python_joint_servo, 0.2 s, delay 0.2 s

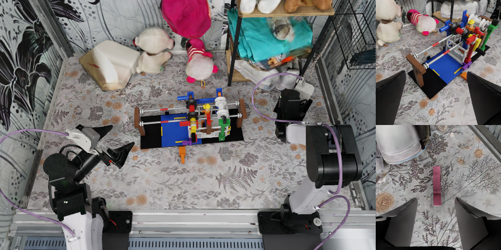R joints 0 98 39 30 28 16, 417 -372 68, 78 -46 -43, -51 -86 -1, 55. L joints 16 16 17 2 55 -3, 212 222 236, 79 -62 2, -62 -79 -1, 89. Camera -157 -10 963, 49 3 -87, 1 -100 -3
right.servo_j([0.005, 1.706, 0.675, 0.520, 0.489, 0.275])
right.gripper.move(0.055)
left.servo_j([0.286, 0.277, 0.289, 0.029, 0.965, -0.056])
left.gripper.move(0.089)

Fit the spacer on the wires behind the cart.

right.servo_j([-0.043, 1.854, 0.748, 0.606, 0.446, 0.248])
right.gripper.move(0.030)
left.gripper.move(0.090)
